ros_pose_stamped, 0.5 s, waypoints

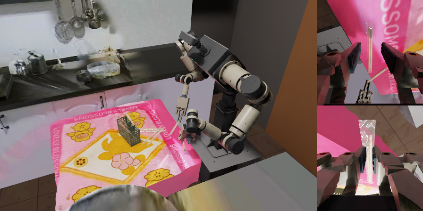R 208 -48 10, 31 32 -89, -71 71 0, 10. L 305 257 81, -8 -29 -95, 96 -26 0, 35. Camera 851 1239 1125, -29 -77 -56, -94 35 0
right_pose: {position: {x: 0.2083, y: -0.0476, z: 0.0099}, orientation: {x: -0.373, y: 0.899, z: 0.089, w: 0.212}}
right_gripper: {position: 0.0099}
left_pose: {position: {x: 0.3054, y: 0.2568, z: 0.0806}, orientation: {x: 0.786, y: 0.599, z: -0.120, w: 0.094}}
left_gripper: {position: 0.0354}

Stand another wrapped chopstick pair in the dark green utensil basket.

right_pose: {position: {x: 0.2399, y: -0.0485, z: 0.0499}, orientation: {x: -0.478, y: 0.844, z: 0.059, w: 0.236}}
right_gripper: {position: 0.0067}
left_pose: {position: {x: 0.3002, y: 0.2427, z: 0.0406}, orientation: {x: 0.786, y: 0.599, z: -0.120, w: 0.094}}
left_gripper: {position: 0.0360}
